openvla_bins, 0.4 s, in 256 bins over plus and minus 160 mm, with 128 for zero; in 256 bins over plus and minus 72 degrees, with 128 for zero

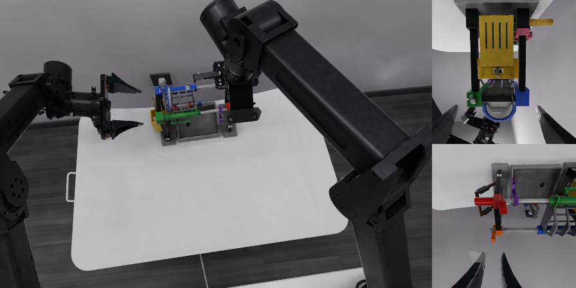R 37 -141 619, -4 4 100, -99 14 -5, 18. L -195 -92 686, 92 0 40, -16 -92 36, 87. Camera 743, 0 -37 -93

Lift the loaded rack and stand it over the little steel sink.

128 127 125 128 128 128 52 122 126 122 128 128 128 255
